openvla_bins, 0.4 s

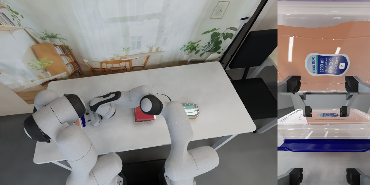R -383 188 1263, -74 59 33, -38 -77 52, 59. L -478 189 1200, 41 36 84, -38 -77 52, 60. Camera 1182, -2 -55 -83

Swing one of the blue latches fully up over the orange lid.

128 128 128 128 128 128 197 128 129 128 128 128 128 196
